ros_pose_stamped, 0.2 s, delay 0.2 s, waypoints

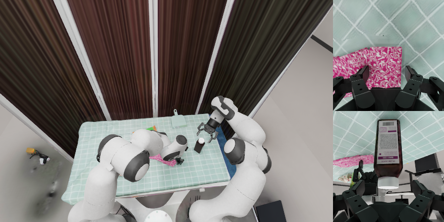R 531 -294 161, -63 51 -58, -63 -78 0, 85. L 423 -90 17, 3 8 -100, -58 -81 -9, 65. Camera -50 -20 1161, 64 0 -77, 2 -100 2
right_pose: {position: {x: 0.5309, y: -0.2936, z: 0.1614}, orientation: {x: -0.839, y: 0.295, z: 0.431, w: 0.153}}
right_gripper: {position: 0.0849}
left_pose: {position: {x: 0.4234, y: -0.0900, z: 0.0173}, orientation: {x: -0.952, y: 0.304, z: -0.002, w: 0.044}}
left_gripper: {position: 0.0649}

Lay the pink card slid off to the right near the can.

right_pose: {position: {x: 0.5305, y: -0.2938, z: 0.1619}, orientation: {x: -0.841, y: 0.294, z: 0.429, w: 0.151}}
right_gripper: {position: 0.0847}
left_pose: {position: {x: 0.4230, y: -0.0897, z: 0.0187}, orientation: {x: -0.953, y: 0.300, z: -0.004, w: 0.043}}
left_gripper: {position: 0.0518}
